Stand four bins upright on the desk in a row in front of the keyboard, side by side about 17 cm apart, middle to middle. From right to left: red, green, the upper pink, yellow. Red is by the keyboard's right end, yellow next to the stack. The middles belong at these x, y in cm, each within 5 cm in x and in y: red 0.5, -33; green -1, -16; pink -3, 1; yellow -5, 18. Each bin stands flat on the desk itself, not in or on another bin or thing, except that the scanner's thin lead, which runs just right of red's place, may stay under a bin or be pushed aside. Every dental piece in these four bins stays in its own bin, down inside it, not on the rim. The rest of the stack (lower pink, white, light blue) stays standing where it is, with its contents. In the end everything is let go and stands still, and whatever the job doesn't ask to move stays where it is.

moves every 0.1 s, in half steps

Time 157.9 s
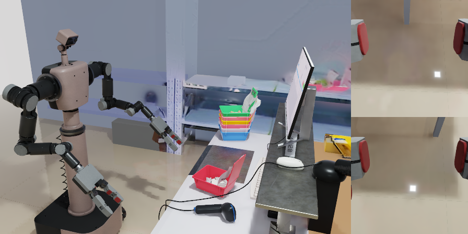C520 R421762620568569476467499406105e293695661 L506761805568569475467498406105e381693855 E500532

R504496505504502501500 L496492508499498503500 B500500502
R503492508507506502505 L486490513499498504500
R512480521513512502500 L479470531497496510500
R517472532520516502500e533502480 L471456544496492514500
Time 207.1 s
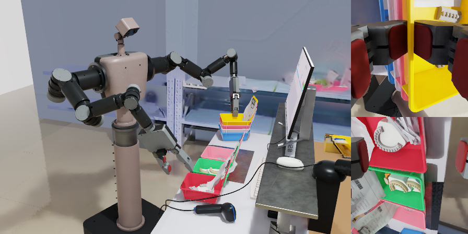C520 R505693595549585520419536546106e401624594 L602695779500589455496455411009e551630811 E516548

hold
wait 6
L500496500496500500500
L500492500492500502500
L500480500489500501500
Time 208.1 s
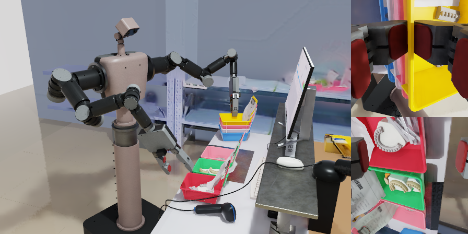C520 R505693595549585520419536546106e401624594 L601694780499588452497452412009e551629813 E516548

L501470502487500500500
L501456502488500499500
L501448502489498501500
L503450501493498499500
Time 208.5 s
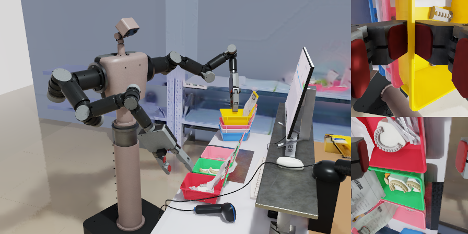C520 R505693595549585520419536546106e401624594 L601685780500583445497445417009e552623815 E516548

L503456501
L502470499
L500480500
L500490500
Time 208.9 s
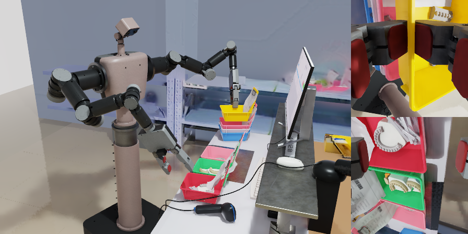C520 R505693595549585520419536546106e401624594 L601680780500583444497444417009e552620816 E516548

L502496499
hold
hold
hold
L497498490502502499500
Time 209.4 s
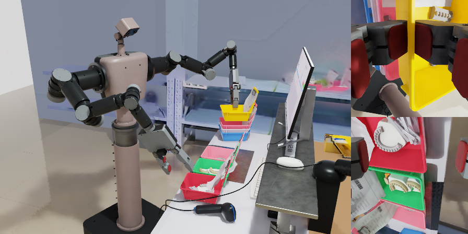C520 R505693595549585520419536546106e401624594 L601679780500583445497445417009e552620816 E516548

L494498479
L490498454504502500500
L485496434506504499500
L479494414508506498500
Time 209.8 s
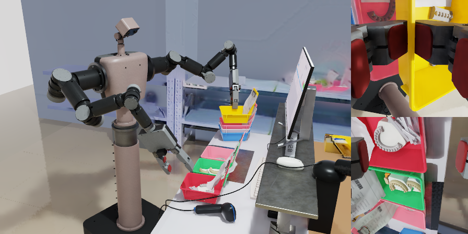C520 R505693595549585520419536546106e401624594 L599679769499585448496448415009e553625809 E516548

L478494402510506497500
L478494397510508497500
L476496398510508497500
L479506410510510497500
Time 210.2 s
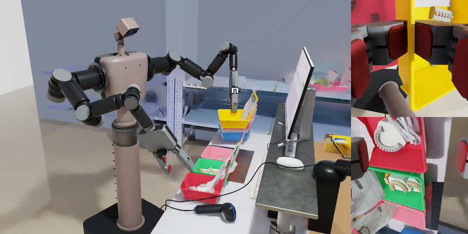C520 R505693595549585520419536546106e401624594 L593678749498589455491455411009e555629795 E516548

L483516417508512498500
L489530434508514498500
L491540446510516497500
L493548454511516499500
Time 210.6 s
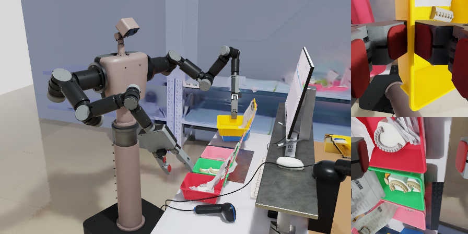C520 R505693594549585520419536546106e401624594 L592683736496591460483460410009e555630787 E516548

L495552455511518499500
L495554460511518499500
L495554460510518497500
L495548464508516498500
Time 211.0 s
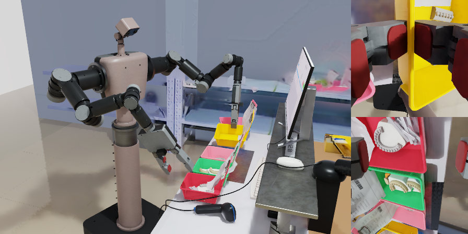C520 R505693594549585520419536546106e401624594 L591696726492595468469468411009e554630781 E516548

L496544470506512499500
L495536478504508500500
L495530485
L496526491504502498500
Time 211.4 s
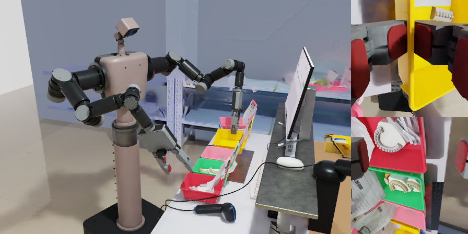C520 R505693594549585520419536546106e401624594 L591703722491595471465470411009e554631778 E516548

L497524495505502497500
L500524500512502496500
L502522504517500494500
L500522509523500493500
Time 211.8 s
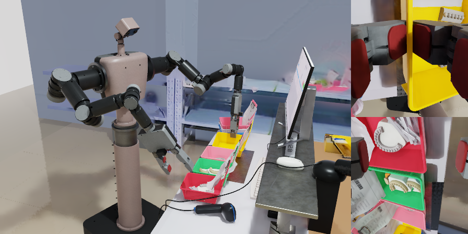C520 R505693595549585520419536546106e401624594 L590708722494598482464481409009e553631774 E516548

L504522512527502491500
L504520513529502490500
L504520513529502490500
L504518509525502492500
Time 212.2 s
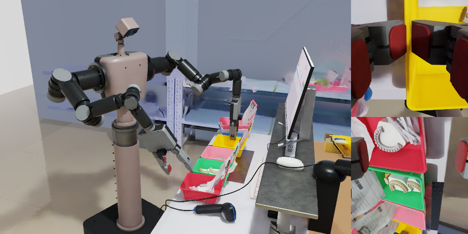C520 R505693595549585520419536546106e401624594 L591713725501600502462502407009e551628765 E516548

L504516507522502491500
L503510505515500495500
L500506504510500497500
L501500502504500498529
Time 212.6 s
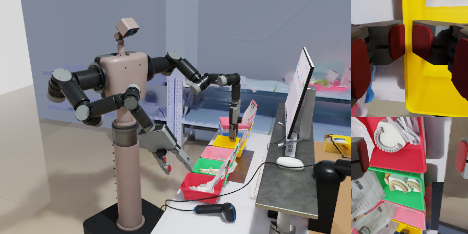C520 R505693594549585520419536546106e401624594 L592715726504599512462513408019e550625759 E516548

L500498500502500499529
L500500500500500500510
hold
hold
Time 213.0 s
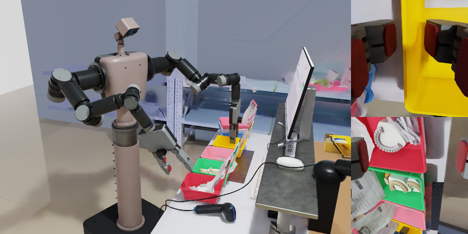C520 R505693594549585520419536546106e401624594 L592715726505599512462513408038e549625758 E516548

hold
hold
L500500500500500500505
hold
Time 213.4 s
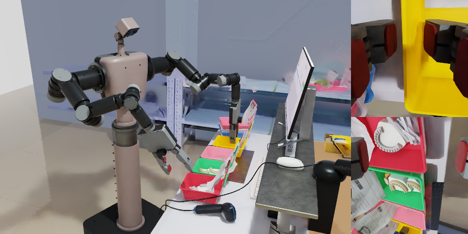C520 R505693594549585520419536546106e401624594 L592715726505599512462513408033e549625758 E516548

hold
L500500500500500500508
hold
hold
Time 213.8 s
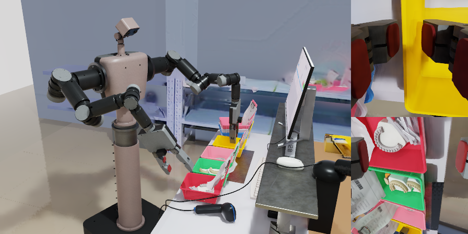C520 R505693594549585520419536546106e401624594 L592715726505599512462513408036e549625758 E516548

L500500500500500500506
hold
hold
L500500500500500500506
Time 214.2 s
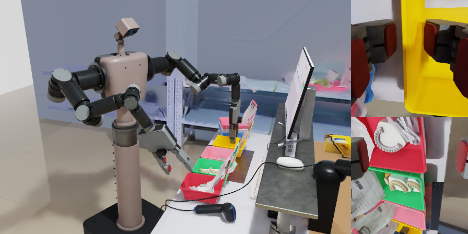C520 R505693594549585520419536546106e401624594 L592715726505599512462513408035e549625758 E516548

hold
hold
hold
hold
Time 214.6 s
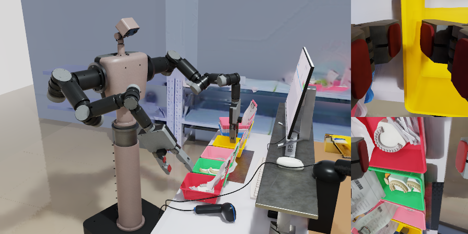C520 R505693594549585520419536546106e401624594 L592715726505599512462513408034e549625758 E516548

L500498500500500500506
hold
hold
L500500500500500500507
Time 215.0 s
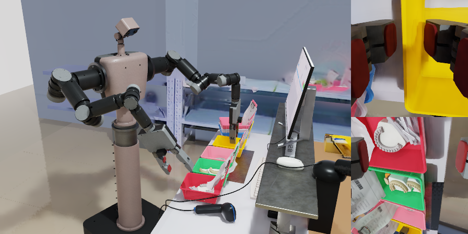C520 R505693594549585520419536546106e401624594 L592715726505599512462513408038e549625758 E516548

hold
L500492500
L499486498500500500508
L498474496
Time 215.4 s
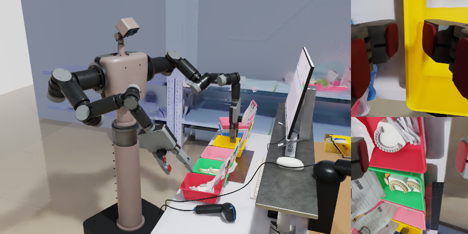C520 R505693594549585520419536546106e401624594 L592713726505599513463513408034e550624758 E516548

L497460495
L497446495500500500506
L497436495
L494432496500500500540
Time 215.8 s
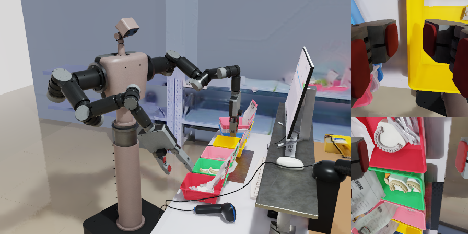C520 R505693594549585520419536546106e401624594 L591701726505599513462514408049e550618756 E516548

L491430500500500500540
L494438501499500498540
L494448501499500498533
L494466501500500500516
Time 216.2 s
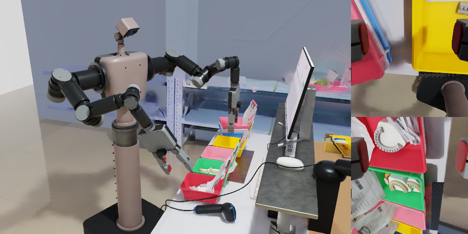C520 R505693594549585520419536546106e401624594 L589690726505599513463514408106e551613756 E516548

L496478500
L498488501
hold
hold
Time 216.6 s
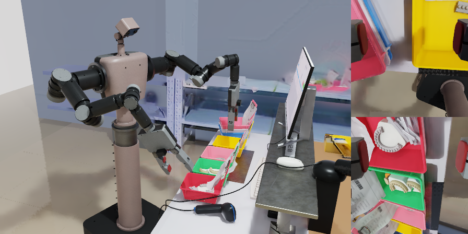C520 R505693594549585520419536546106e401624594 L589688726505599513463514408106e551612755 E516548

hold
hold
hold
hold
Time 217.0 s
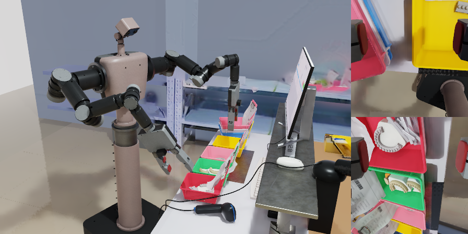C520 R505693594549585520419536546106e401624594 L589688726505599513463514408106e551612755 E516548

hold
hold
hold
hold
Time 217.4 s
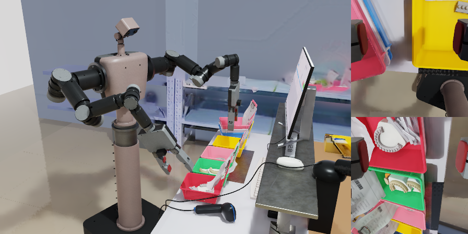C520 R505693594549585520419536546106e401624594 L589688726505599513463514408106e551612755 E516548

hold
hold
hold
hold
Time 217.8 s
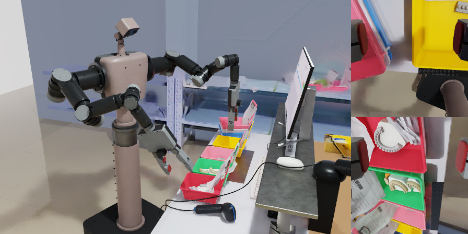C520 R505693594549585520419536546106e401624594 L589688726505599513463514408106e551612755 E516548

done
